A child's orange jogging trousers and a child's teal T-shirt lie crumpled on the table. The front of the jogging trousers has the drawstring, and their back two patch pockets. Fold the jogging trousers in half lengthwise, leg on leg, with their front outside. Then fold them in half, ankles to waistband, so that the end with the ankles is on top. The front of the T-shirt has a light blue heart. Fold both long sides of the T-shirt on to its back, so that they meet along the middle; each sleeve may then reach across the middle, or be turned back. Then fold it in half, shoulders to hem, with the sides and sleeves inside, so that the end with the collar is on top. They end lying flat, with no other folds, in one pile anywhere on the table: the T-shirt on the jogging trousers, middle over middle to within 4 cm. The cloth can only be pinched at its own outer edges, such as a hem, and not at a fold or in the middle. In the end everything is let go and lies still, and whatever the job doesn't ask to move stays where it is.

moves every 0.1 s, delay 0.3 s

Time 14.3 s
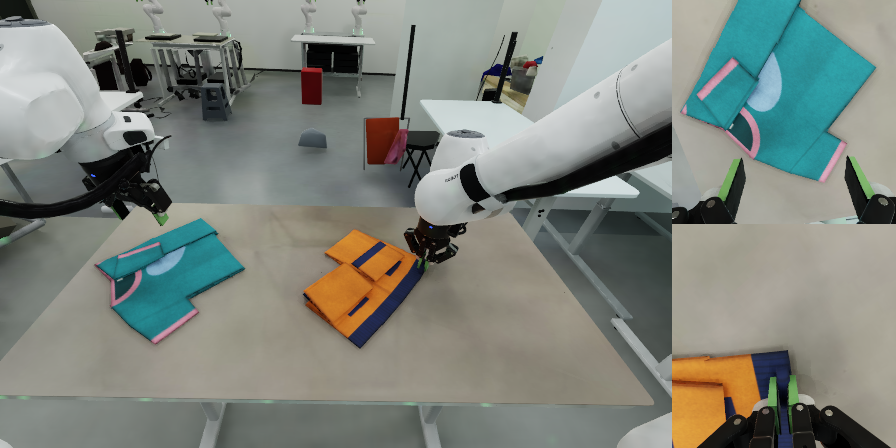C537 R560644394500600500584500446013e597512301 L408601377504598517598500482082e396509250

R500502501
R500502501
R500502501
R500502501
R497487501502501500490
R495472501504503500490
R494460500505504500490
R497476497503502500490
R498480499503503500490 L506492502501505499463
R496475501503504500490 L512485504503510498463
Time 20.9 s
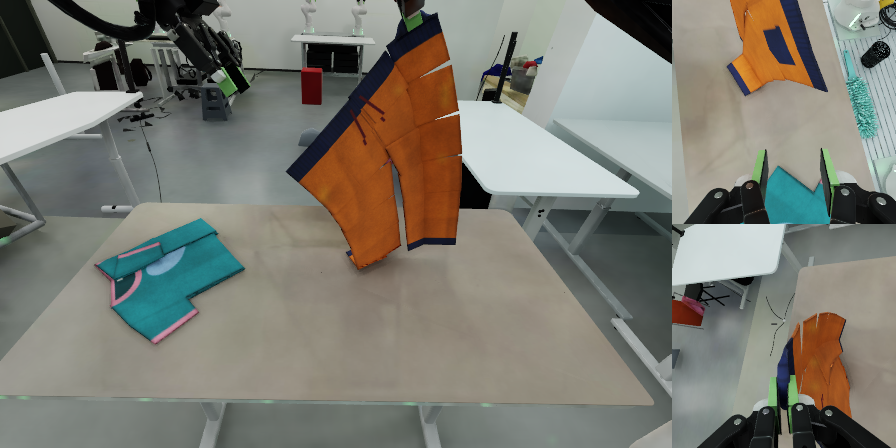C537 R529512390548572550527542413012e585512294 L461539390556581480484487402045e402510290

hold
hold
hold
hold
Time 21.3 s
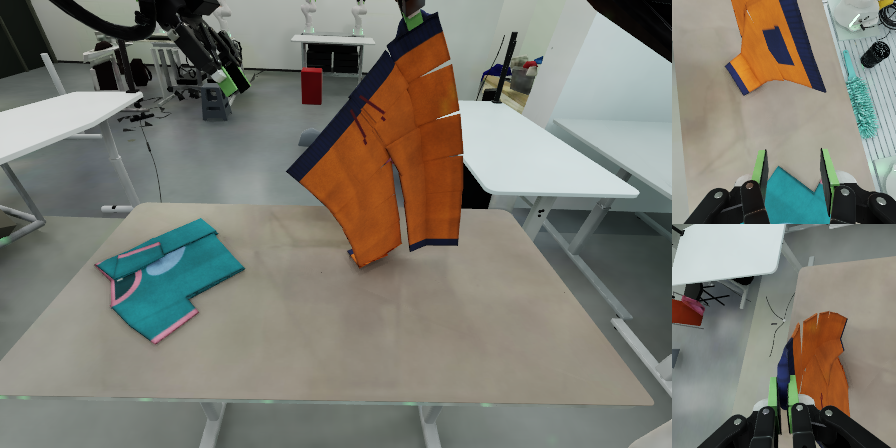C537 R529512390547572550527542413012e585512294 L461539390556581480484487402045e402510290

hold
hold
hold
hold
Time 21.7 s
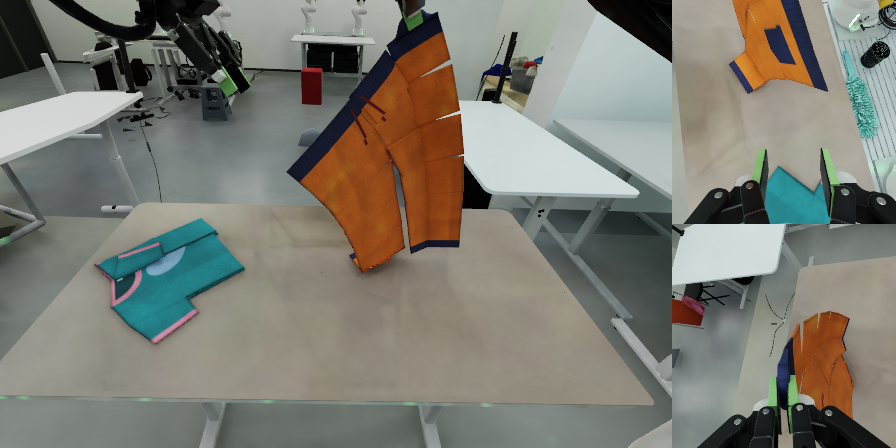C537 R529512390547573550527542413012e585512294 L461539390556581480484487402045e402510290

hold
hold
hold
hold
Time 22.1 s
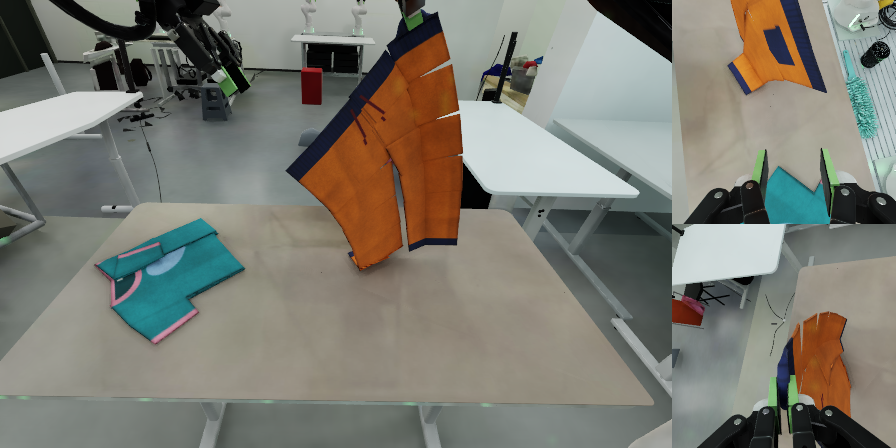C537 R529512390547573550527542413012e585512294 L461539390556581480483487402045e402510290

hold
hold
hold
hold
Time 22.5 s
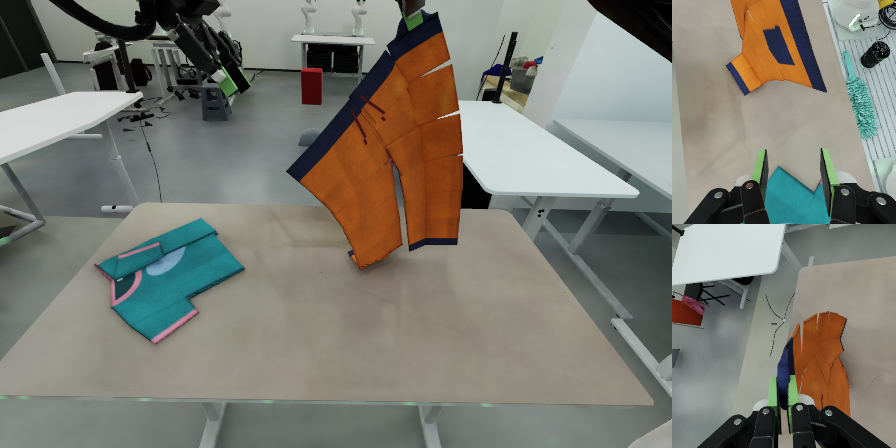C537 R529512390547573550527542413012e585512294 L461539390556581480483487402045e402510290

hold
hold
hold
hold
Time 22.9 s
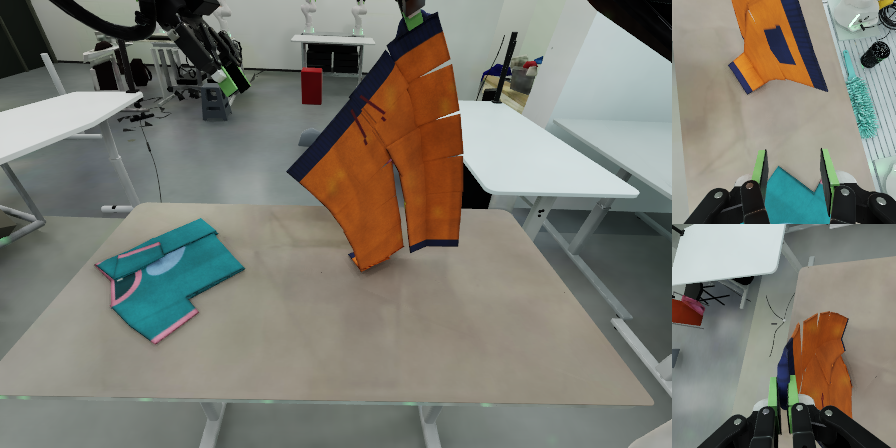C537 R529512390547572550527542413012e585512294 L461539390556581480483487402045e402510290

hold
hold
hold
hold
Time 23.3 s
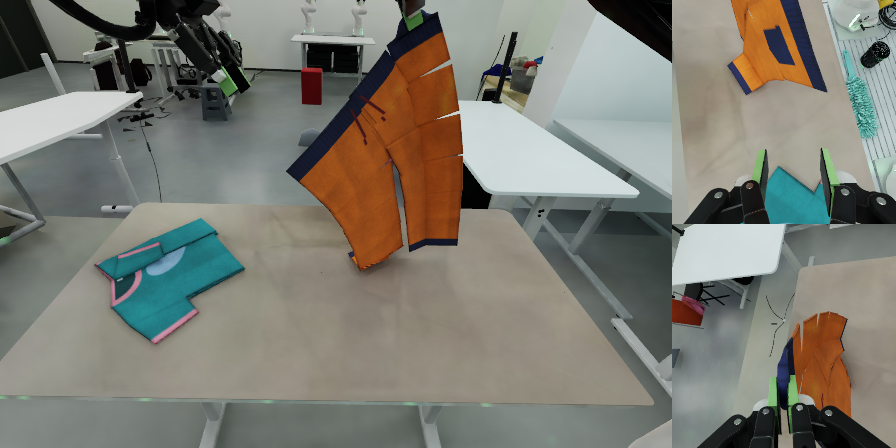C537 R529512390547572550527542413012e585512294 L461539390556581480483487402045e402510290

hold
hold
hold
hold
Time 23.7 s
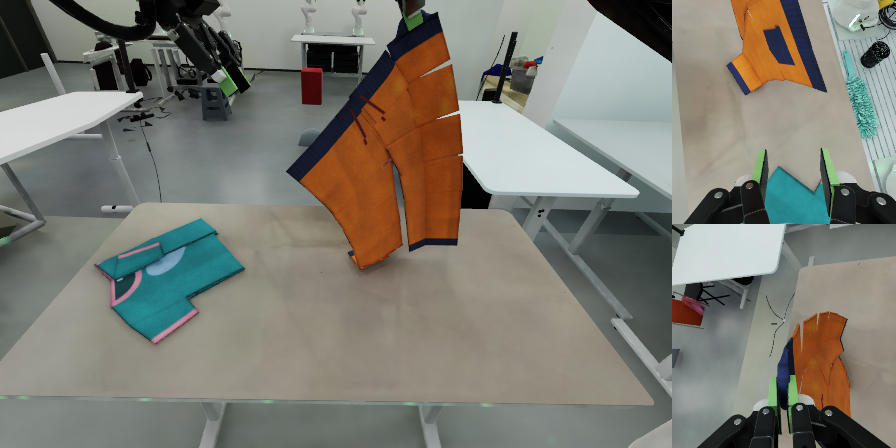C537 R529512390547572550527542413012e585512294 L461539390556581480483487402045e402510290

hold
hold
hold
hold
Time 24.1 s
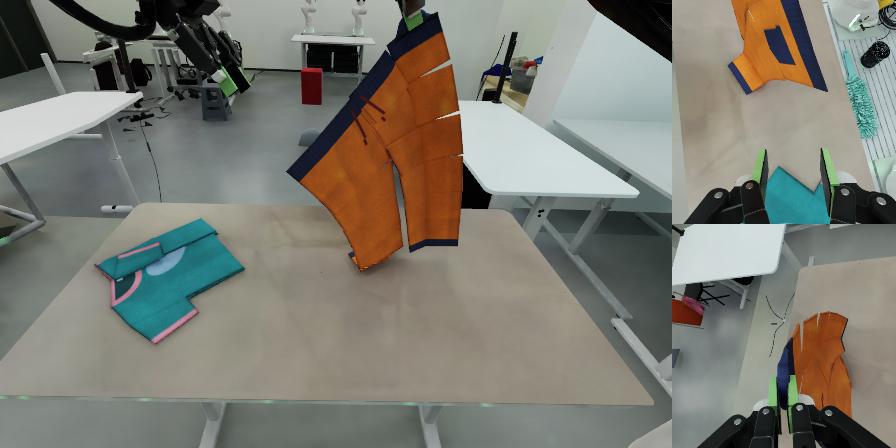C537 R529512390547572550527542413012e585512294 L461539390556581480483487402045e401510289

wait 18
L510505492499495502509
L521510483498489504509
L528514477498486506506
L525514477498486505500
L523514481498487505500
L525514480498487505500
L525513479498487505500
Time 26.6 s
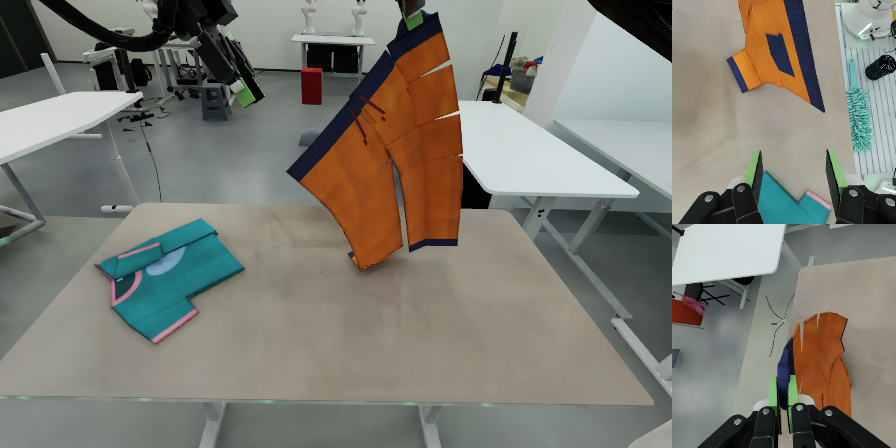C537 R529512390547572550527542413012e585512294 L470543383553584486502482402054e399508282

L523513480497488505500
L513509488499493503500
L511510493500495502500
L510512494499495501500
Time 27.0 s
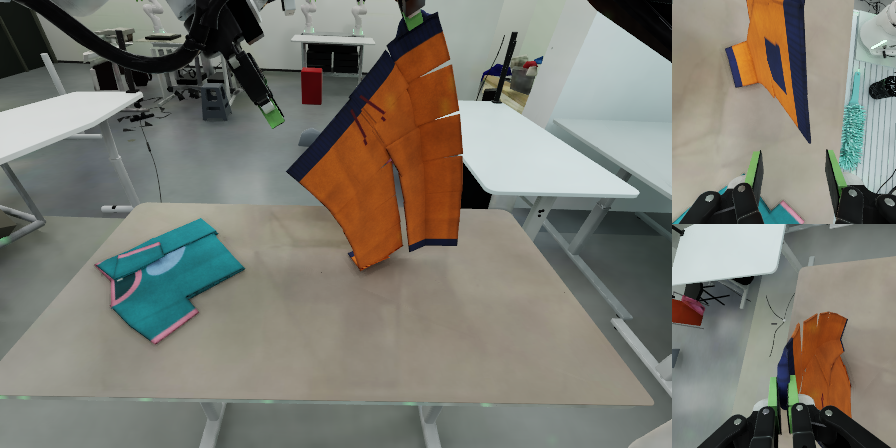C537 R529512390547572550527542413012e585512294 L481549374549587491521478405053e396507275

L510511492499497501500
L507510496
L504509499
L505511498
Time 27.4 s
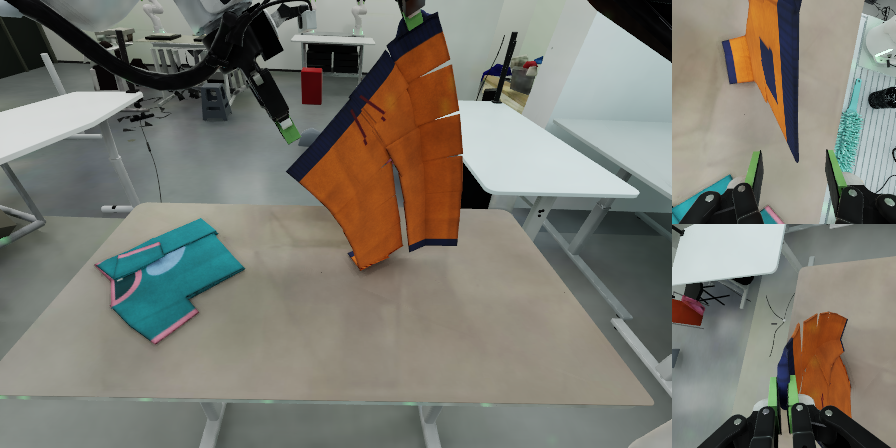C537 R529512390547572550527542413012e585512294 L486553372548588492527477406053e396507273

L504506498
L503505499
L503505499
L504508499
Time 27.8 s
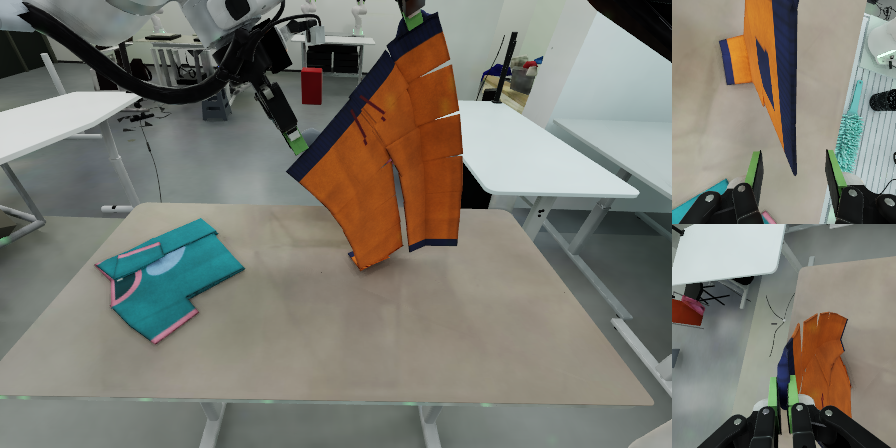C537 R529512390547572550527542413012e585512294 L487556371547588492527477406053e396507273

L505507499
L504507499
L503505499
L501502500
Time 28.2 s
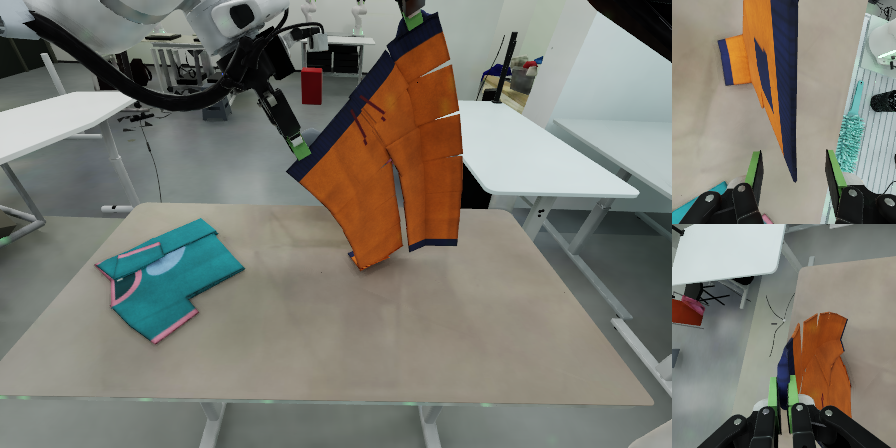C537 R529512390547572550527542413012e585512294 L488559371547588493527477406053e396507273

L501500500
L501500499500499500460
L501501499500499500460
L501501499500500500460
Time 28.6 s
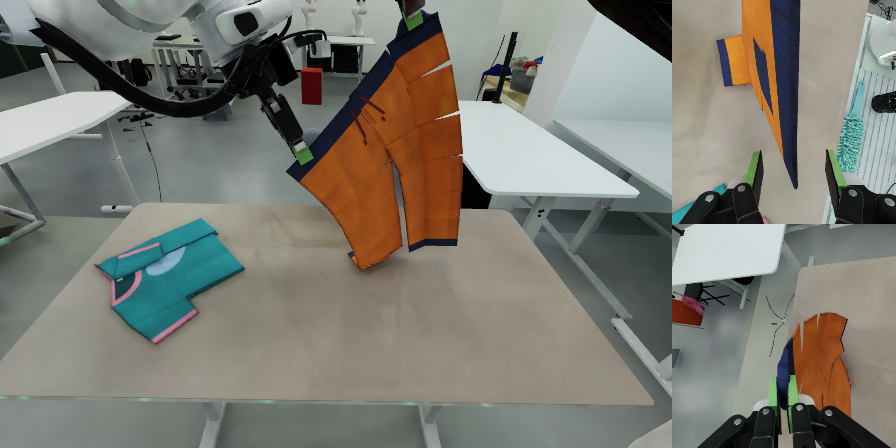C537 R529512390547572550527542413012e585512294 L489560371547588493527477406053e397507273

L500501500501500500460
L500500500500500500469
L500500499500499500479
L500500499500500500488
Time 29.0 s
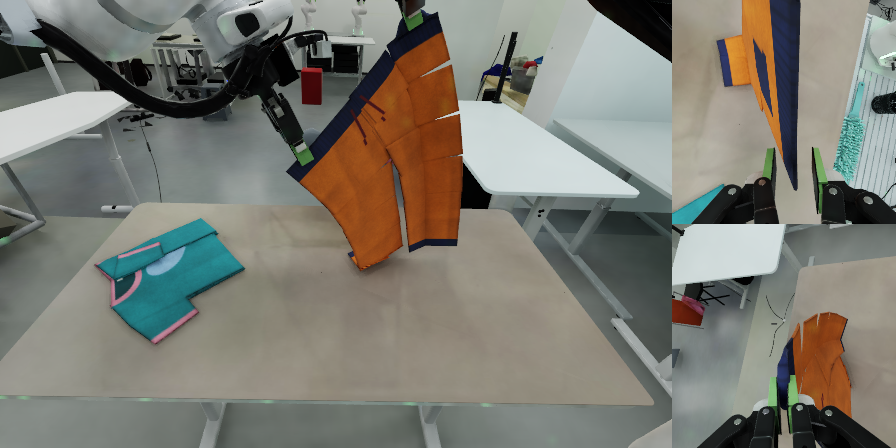C537 R529512390547572550527542413012e585512294 L489560371548588493527477407021e397507273

L500500500500500500488
L499500501500500500488
hold
hold
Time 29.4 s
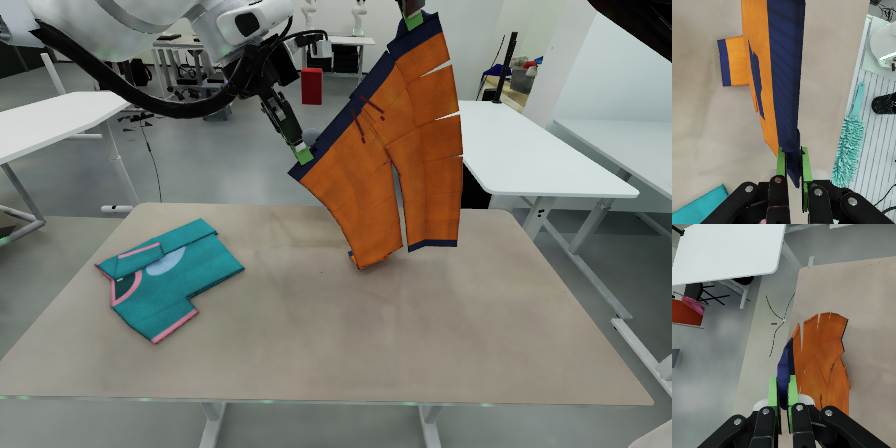C537 R529512390547572550527542413012e585512294 L489560371548588493528478407012e396507273

hold
hold
R500501505500500505490 L496490509505503506490
R500503510501500510490 L491480517510505513490
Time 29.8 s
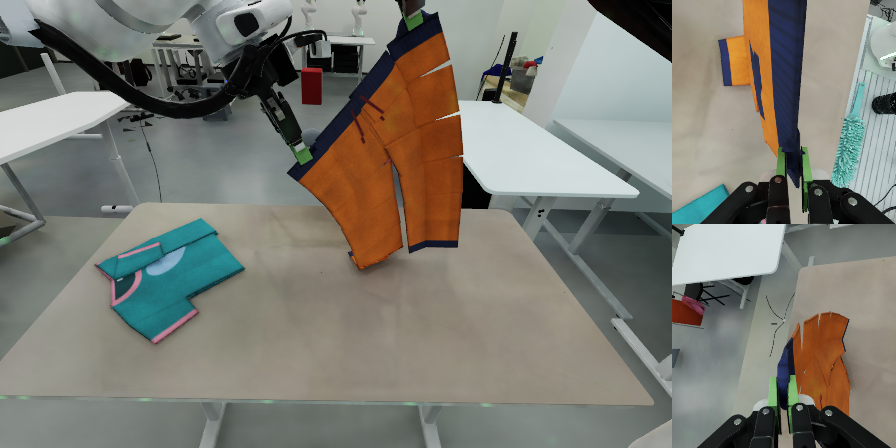C537 R529512390547572550527542413012e585512294 L489560371548588493528477407012e397507273

R503503514501500512490 L490472522512505516490
R502505512502501512490 L490474522511505516490
R500505511502500512490 L488477523511504515490
R501505512503500512490 L489475522512504515490
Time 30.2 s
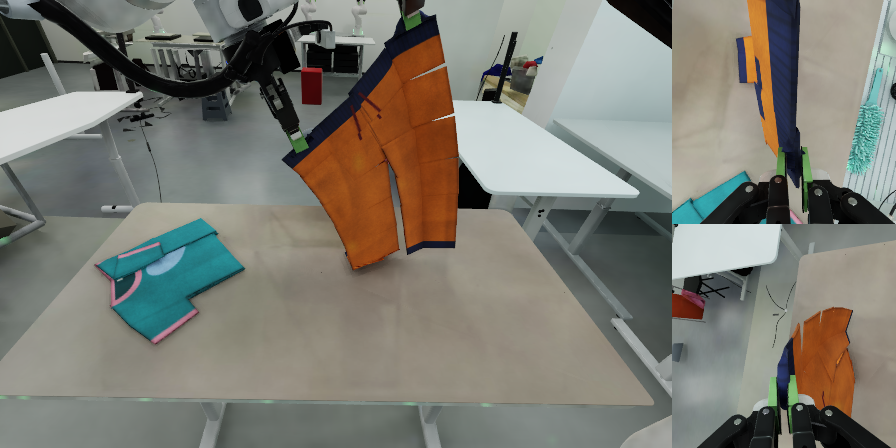C537 R529513394539577551522546414012e587511291 L486553376535594502524493403012e399507276

R502504512503499511490 L489474522513503515490
R501505513503499511490 L489474522513503515490
R501505513503499511490 L489474523513502514490
R501504514504499511490 L489474523514501514490
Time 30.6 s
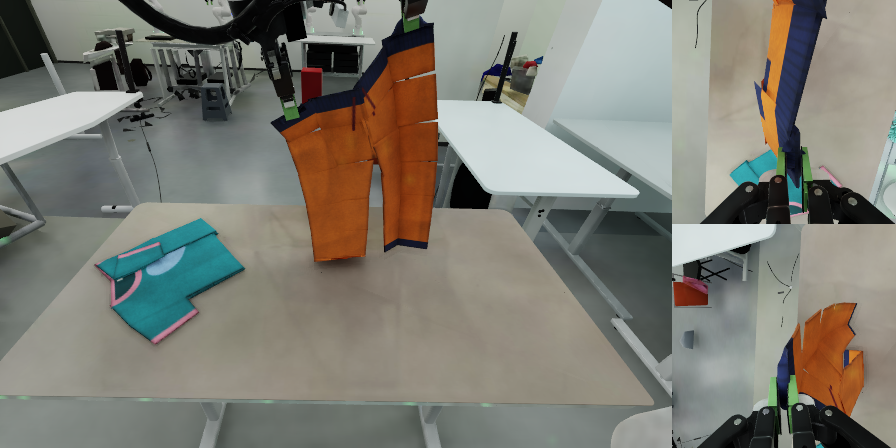C537 R529514399525581553513552416012e590509284 L481543386514597517517515403012e405508280

R501504515504498510490 L488474524514500513490
R501504516504498509490 L489475524514500513490
R500503510502499505490 L493485516508500507490
R499502511503499504490 L494489517508499506490
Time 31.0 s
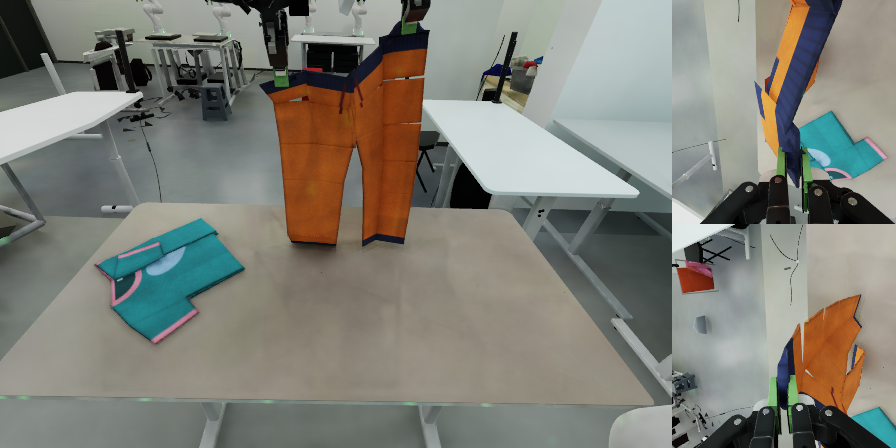C537 R529515405512581558505558419012e591508278 L476532395495593537510537408012e409509283

R498502513504499505490 L491487524510499507490
R498504524505498507490 L491487533511499507490
R498505529505498507490 L493491533509499505490
R495503532505498505490 L491496535507499503490
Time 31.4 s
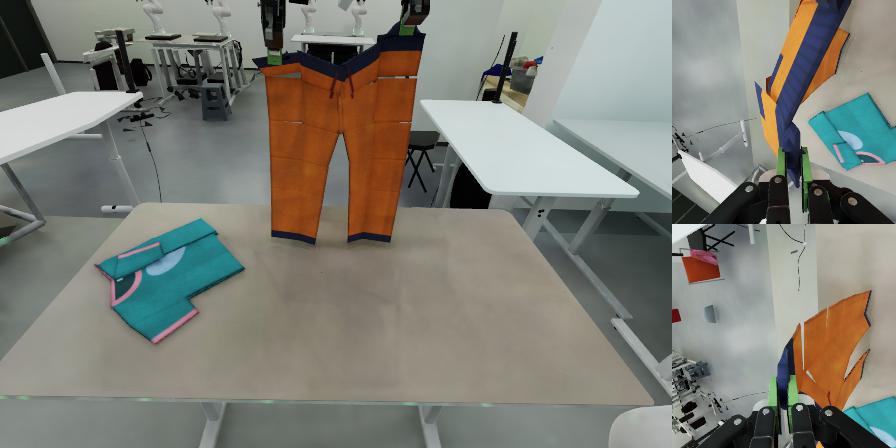C537 R529516410504578562500562422012e591508276 L472526404484585550505551414012e411509285

R495504533505499504490 L492499535506499503490
R493503533505500502490 L494504534504500501490
R493501533504500500490 L495506535
R492501534504500499490 L495506534502500500490
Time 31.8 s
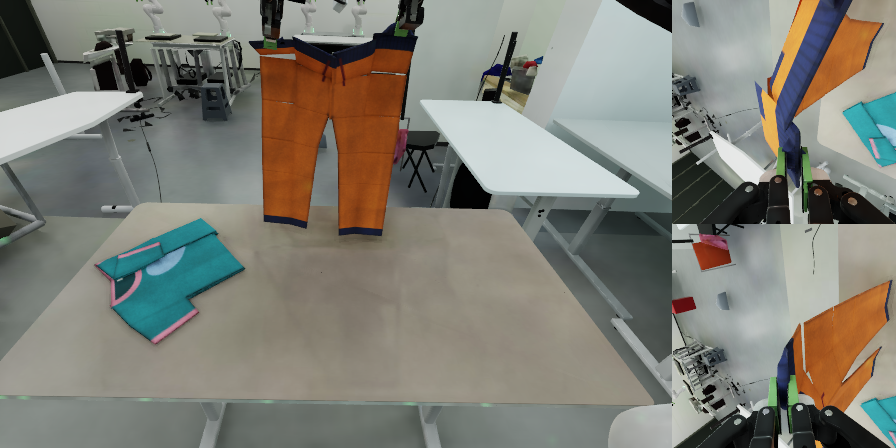C537 R528518423497574567497567426012e593508282 L469524418479578558503560420012e414511290

R492501534504500500490 L494505534
R492502534504500500490 L496507534502500500490
R492501533503500500490 L495507534502500499490
R492501534503500500490 L495507534503500499490
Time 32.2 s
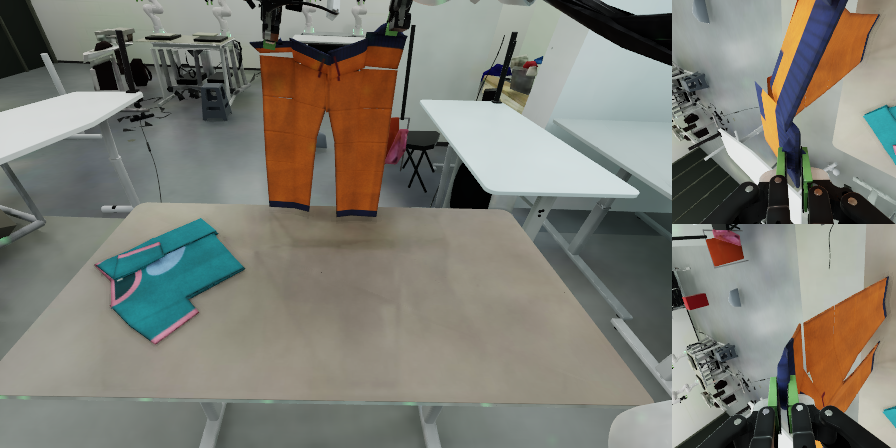C537 R526519437497570572496572430012e594511294 L467527432478576561503563422012e418514297

R494502534503501500490 L495507533
R496500520 L498504520
R496505515501500499490 L499507517
R497508513 L499509514501500500490
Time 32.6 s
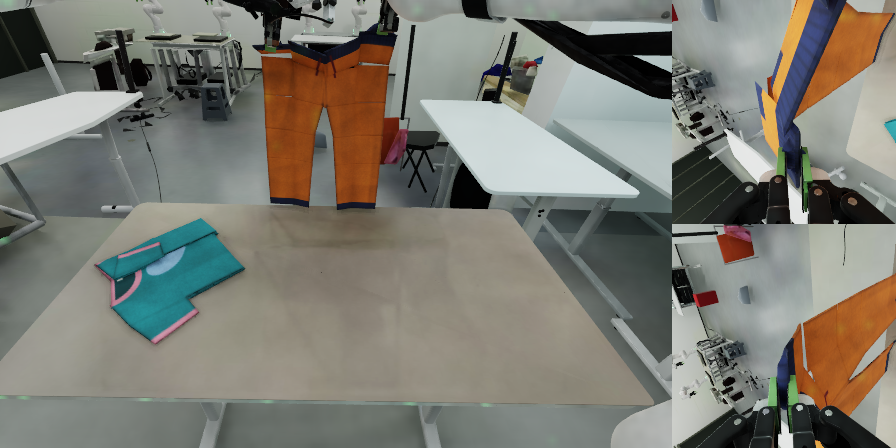C537 R524520450496566575496575434012e594515306 L464530445478574563503566425012e421518304

R497512518501500499490 L497512518
R498507513 L499508512
R498505506 L500505506
R498506504 L500506504
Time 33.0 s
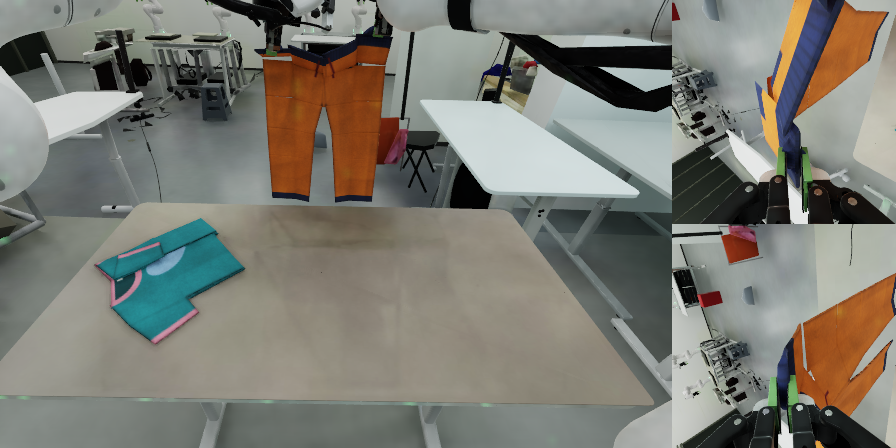C537 R523524457497565576496575435012e592519312 L464535452478574564503566425012e423521309

R499510506 L500510506
R499509507 L500509506
R498507505 L500506505
R498506504 L499506504
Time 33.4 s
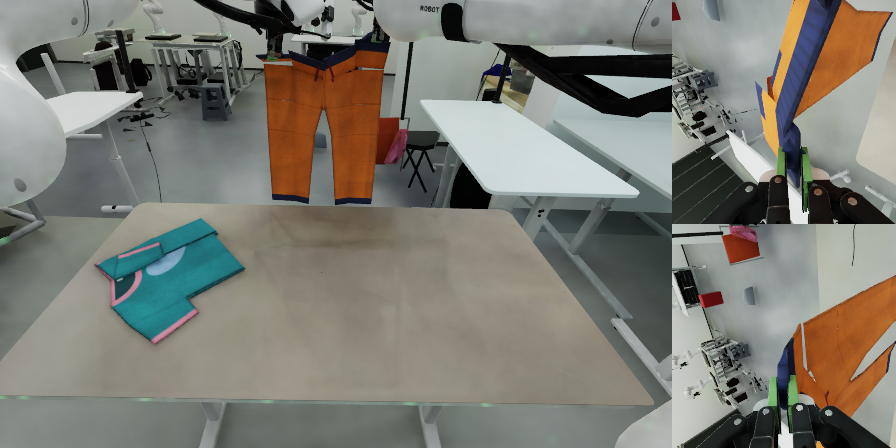C537 R523526459497565576496576435012e592520315 L464537454478574564503566425012e423523311

R498507504 L500507505
R499507504 L500507505
R499504503 L500503503
R498501502
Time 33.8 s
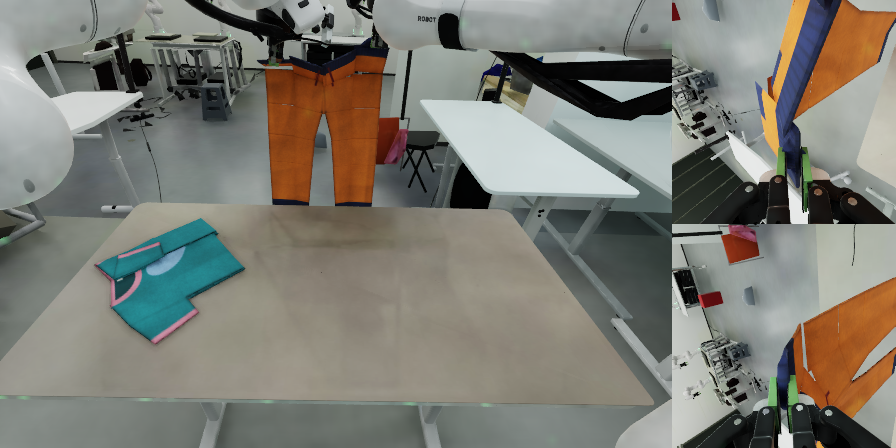C537 R522529460497565576496576435012e592521316 L464540456478574564503566425012e424523312

hold
hold
hold
hold
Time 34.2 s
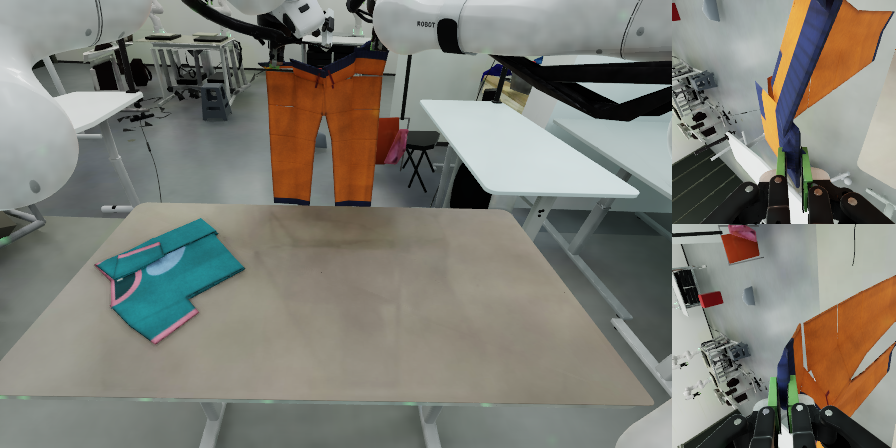C537 R522530461497565576496576435012e592521317 L464541456478573564503566425012e424524312

hold
R503501487498499500490 L502501486499500500490
R505501474495498500490 L505501473498499500490
R508501464493497500490 L506501462497498500490
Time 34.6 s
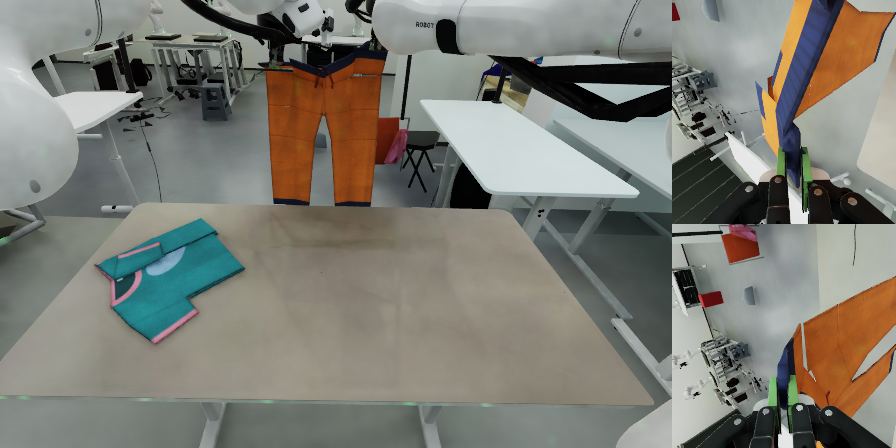C537 R522530461497565576496576435012e592520315 L464541456478574564503566425012e423523311

R507501464492497500490 L505501464497498500490
R507507467492498500490 L504507468496498500490
R506508468493498500490 L505509468497498500490
R506511468493497500490 L505510467497498501490
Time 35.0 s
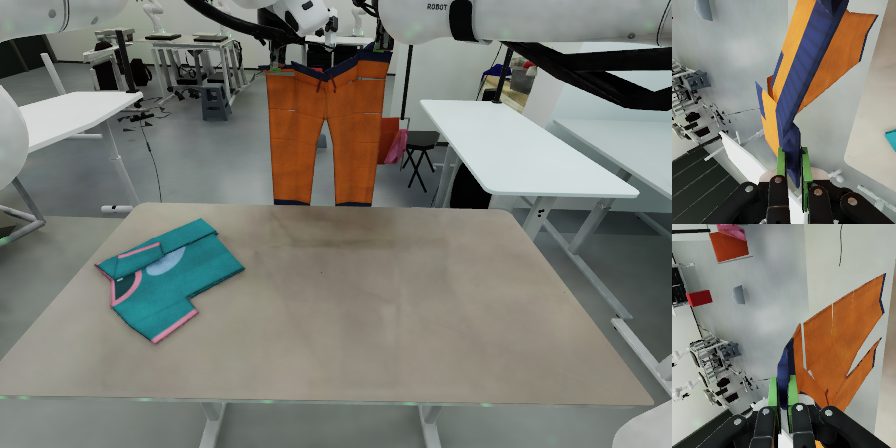C537 R524530450495571570498570429012e594516307 L466541444477576561505563423012e421518304

R507514469493497500490 L505511467497498501490
R507516470493498500490 L504514469497498500490
R506517470494498499490 L505515471498499500490
R506518470494498499490 L504517470498499500490
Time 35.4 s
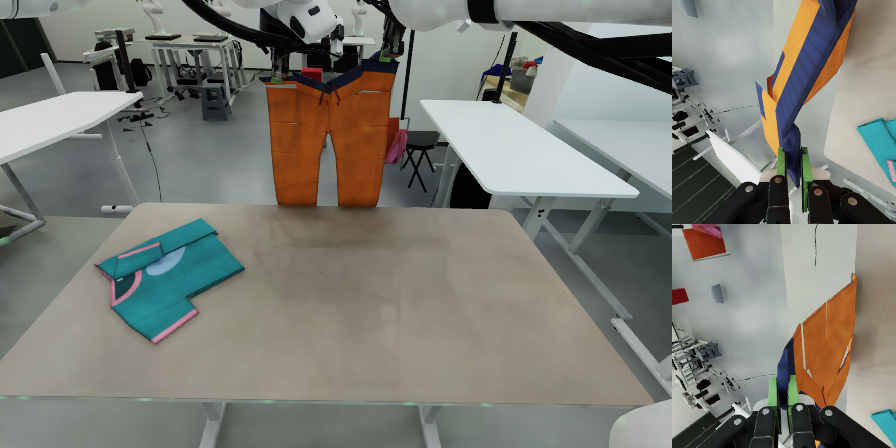C537 R527533437493578563500563422012e595511296 L469545431476579556507559419012e418514297

R507519471494498500490 L504517471498498500490
R507520472494498500490 L504518472497498500490
R507521473494498500490 L504519472497498501490
R506522473494498500490 L504519472497499500490
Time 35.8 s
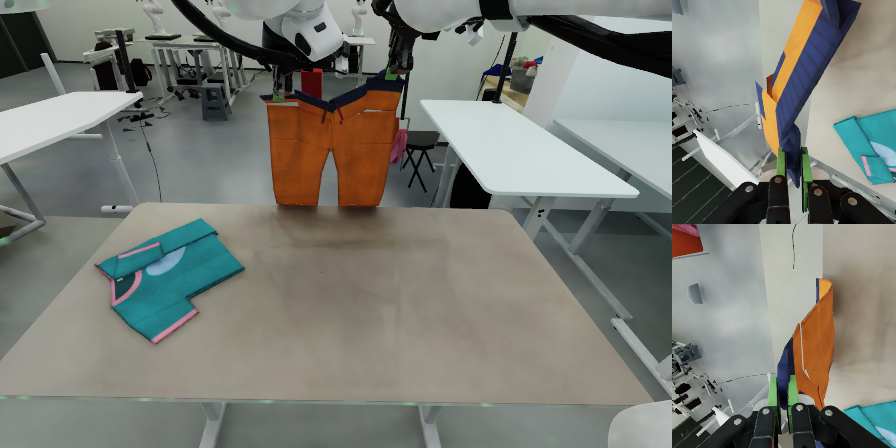C537 R529540425492583555503556417012e594509286 L471551419475582552509556417012e415511291

R505522474495497500490 L504520472498499500490
R505523474495498499490 L503520473498499499490
R506523474495498499490 L504522473498499500490
R505524474495498500490 L504522474498498500490
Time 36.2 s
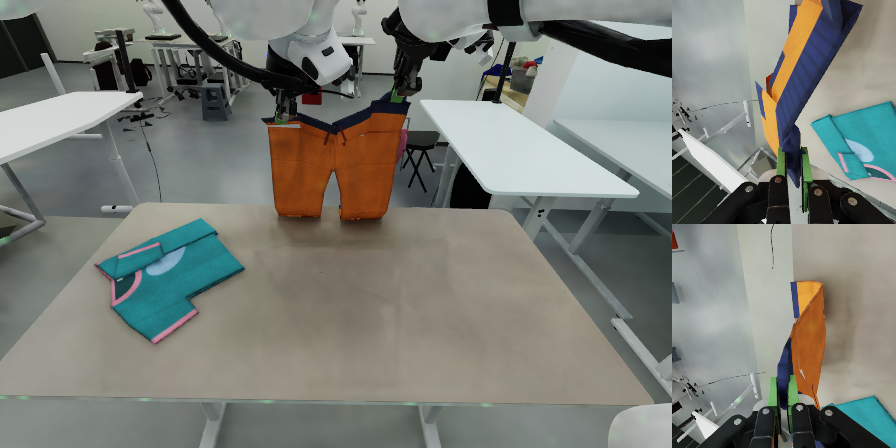C537 R531549415491587548506548413012e593508276 L473559408474584548510552415012e412510286

R506524475495498500490 L505522475498498500490
R506525475495498500490 L504522475498499500490
R505525476495498500490 L503522475498499499490
R506525476495498500490 L503523475498499499490
